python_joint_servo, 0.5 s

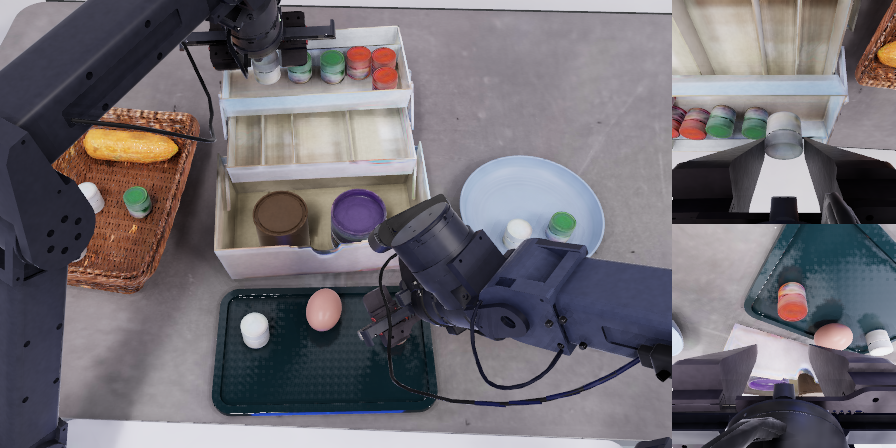R joints 50 78 41 -21 10 13, 225 -68 82, 44 32 -84, -58 82 1, 54. L joints -31 121 124 -64 -18 -30, 472 105 214, 53 3 -85, -9 100 -2, 33. Camera -102 -8 715, 56 3 -83, 4 -100 0
right.servo_j([0.880, 1.355, 0.719, -0.363, 0.176, 0.227])
right.gripper.move(0.054)
left.servo_j([-0.537, 2.109, 2.159, -1.122, -0.307, -0.519])
left.gripper.move(0.033)

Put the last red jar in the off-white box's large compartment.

right.servo_j([0.880, 1.345, 0.711, -0.356, 0.176, 0.228])
right.gripper.move(0.055)
left.servo_j([-0.533, 2.161, 2.235, -1.168, -0.320, -0.528])
left.gripper.move(0.019)
